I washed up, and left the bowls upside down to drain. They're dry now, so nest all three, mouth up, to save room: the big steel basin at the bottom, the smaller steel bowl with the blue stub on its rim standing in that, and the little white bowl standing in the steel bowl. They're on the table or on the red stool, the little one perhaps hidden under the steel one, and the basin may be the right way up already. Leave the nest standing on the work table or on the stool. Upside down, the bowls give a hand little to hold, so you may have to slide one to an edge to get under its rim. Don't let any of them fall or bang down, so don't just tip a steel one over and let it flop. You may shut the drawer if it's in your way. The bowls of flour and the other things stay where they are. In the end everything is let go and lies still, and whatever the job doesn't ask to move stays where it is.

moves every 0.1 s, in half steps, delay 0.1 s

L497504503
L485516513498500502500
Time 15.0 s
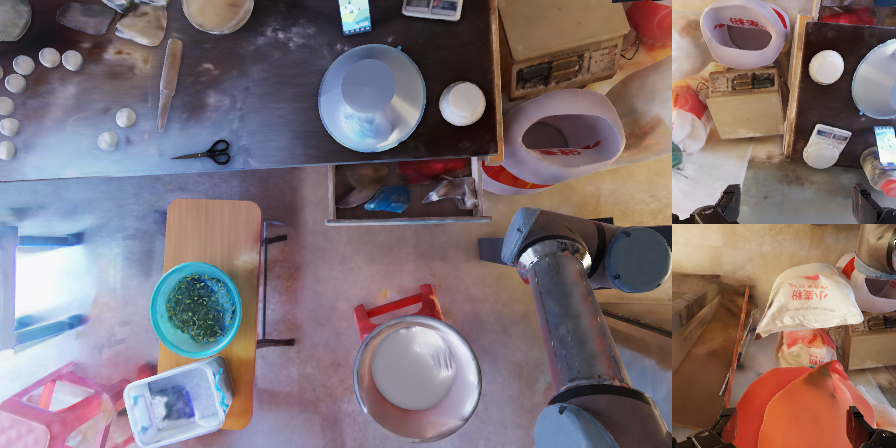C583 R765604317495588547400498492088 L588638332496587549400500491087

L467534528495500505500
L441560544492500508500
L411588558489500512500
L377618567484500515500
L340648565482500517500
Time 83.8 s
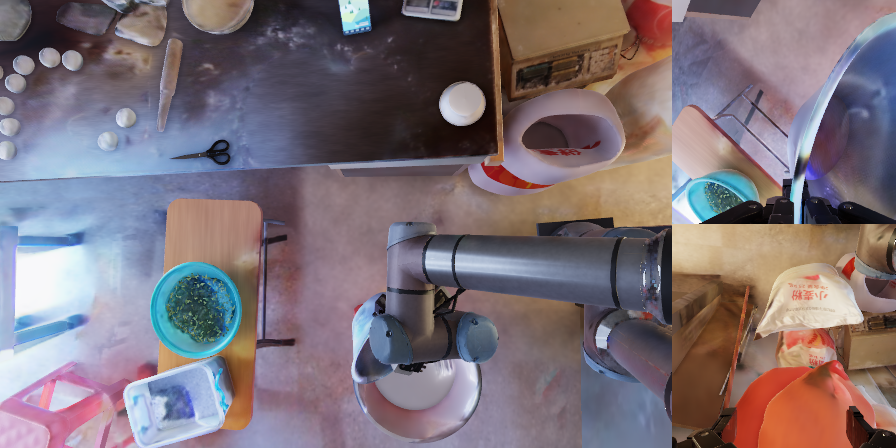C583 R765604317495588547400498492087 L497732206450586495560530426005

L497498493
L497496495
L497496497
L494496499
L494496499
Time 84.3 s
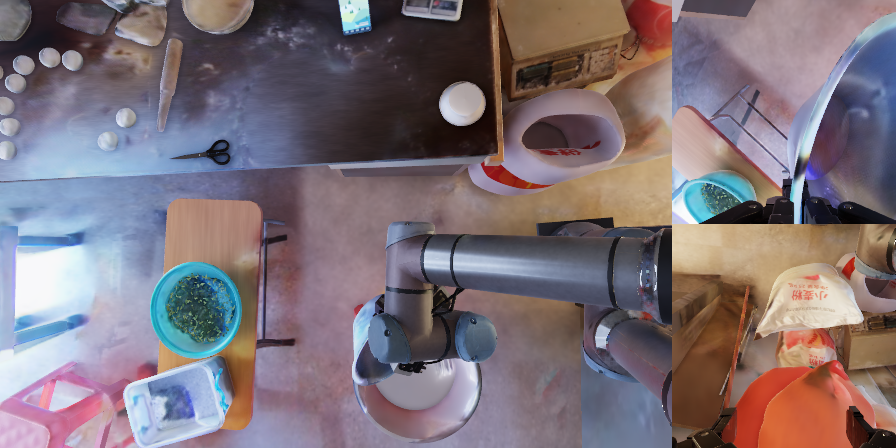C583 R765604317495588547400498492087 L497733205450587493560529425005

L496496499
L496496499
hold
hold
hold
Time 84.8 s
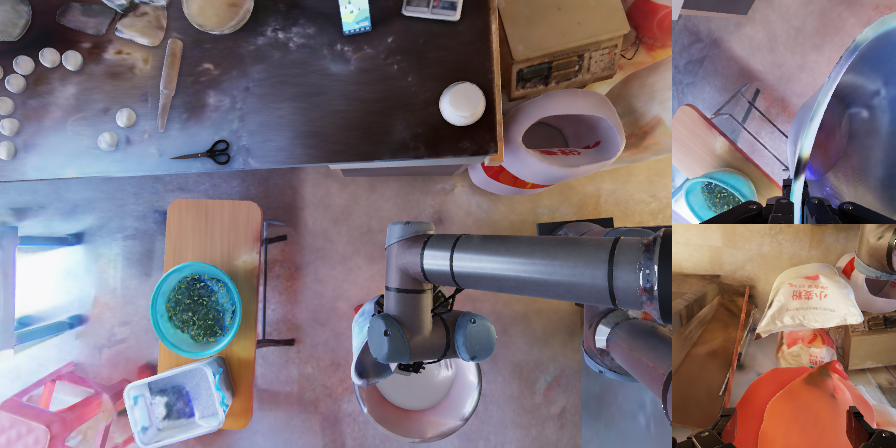C583 R765604317495588547400498492087 L497732205450586493560529425005

L503512488495502495495
L511544459481506484495
L526588420460512467495
L545630377440518448495
L567658343423526430495
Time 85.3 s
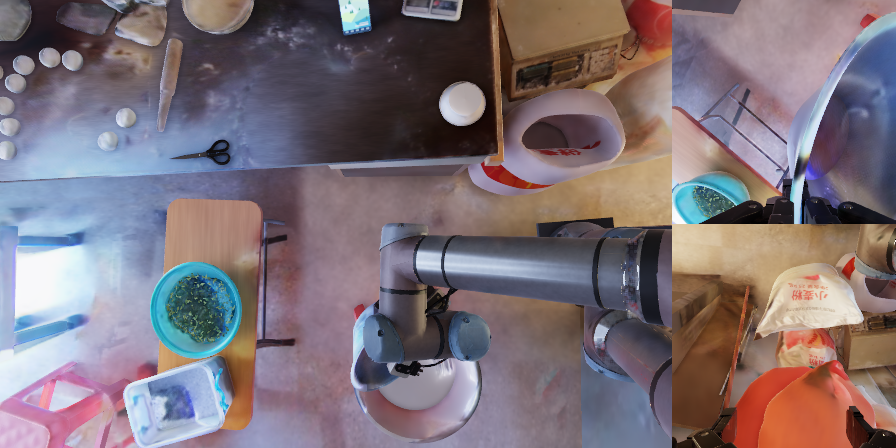C583 R765604317495588547400498492087 L497736201454588488560520422005

L586668322416534416495
L574630359433528430495
L580618366438532427495
L577596384447530433495
L568576404458526442495
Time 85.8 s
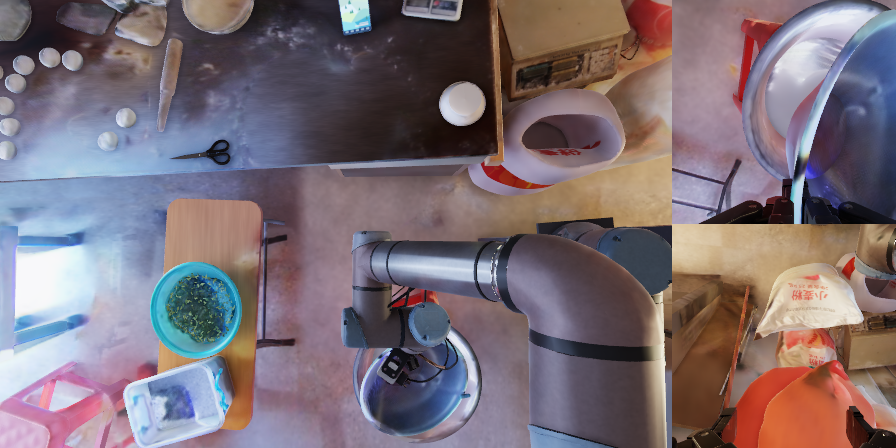C583 R765604317495588547400498492087 L506756180480590461548474416006

L552554431471520457495
L534532458482512471495
L521518478489506483495
L513510488494504490495
L510506494
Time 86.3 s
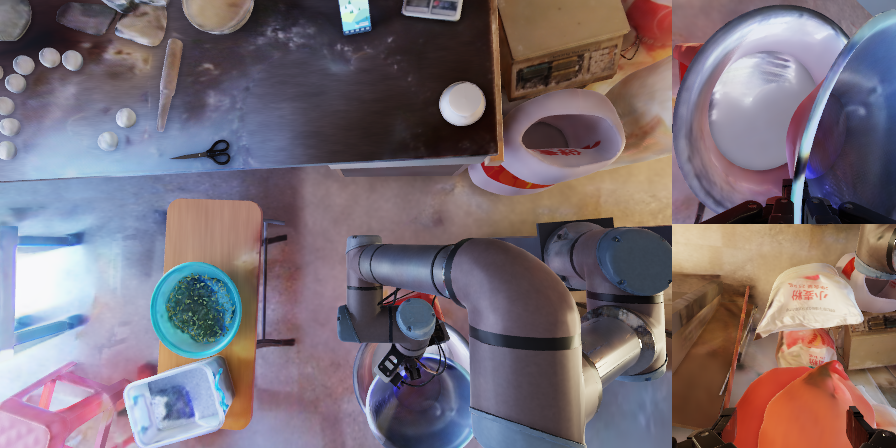C583 R765604317495588547400498492087 L514765169496584447530450419006

L507504497
L504502499
L504500499
hold
hold
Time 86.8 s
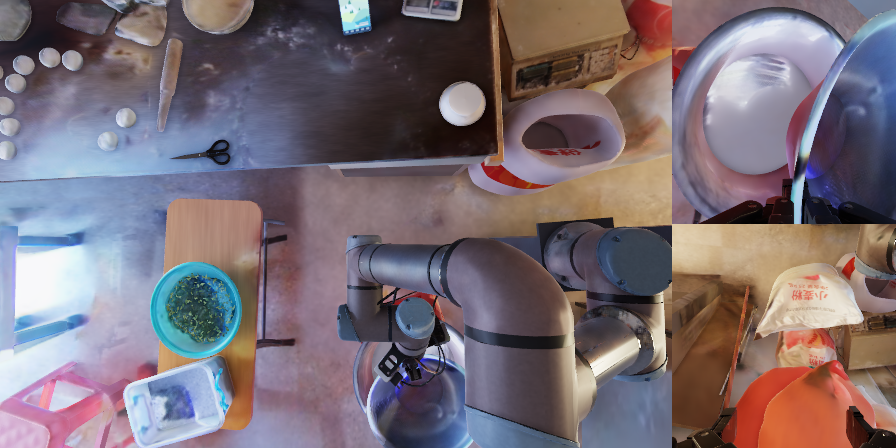C583 R765604317495588547400498492087 L515766168497584445528448419006

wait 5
L493542503
L490638506502504502495
L498732510502508502495
L500714508502510500495
L510708508500510500495
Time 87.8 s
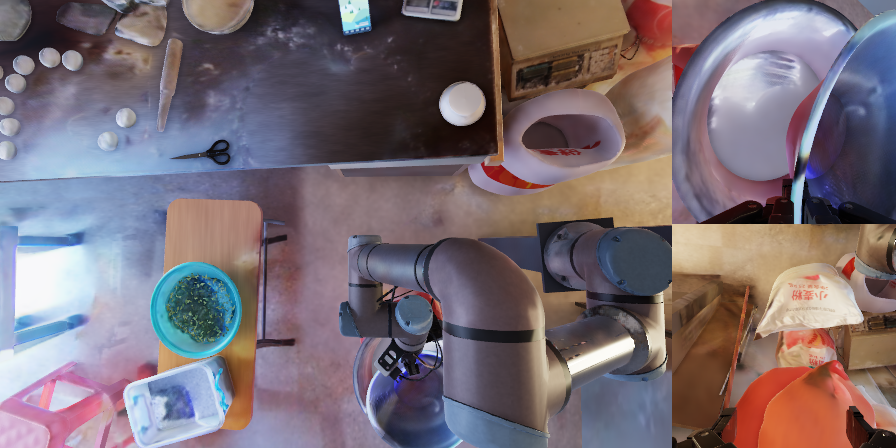C583 R765604317495588547400498492087 L514779168496584446527449419006

L511642505500506500495
L509592504
L508552502
L504526501
L502514500
